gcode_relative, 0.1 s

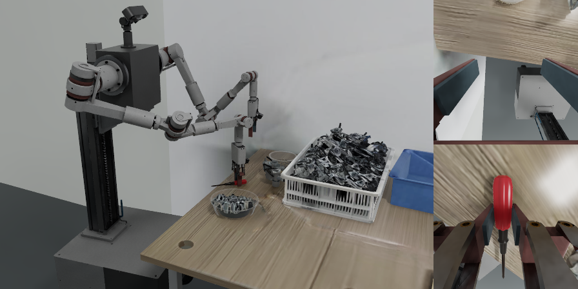R 540 99 17, 1 0 -100, 65 -76 1, 22. L 529 405 158, 1 -1 -100, 3 -100 1, 78. Base. Head 0 54. Camera 1038 -1708 892, -30 89 -34, 95 32 0

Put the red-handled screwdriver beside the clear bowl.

T1 G91 G1 X-0.4 Y0.0 Z5.6 A0.0 B0.0 C0.0 S0.0
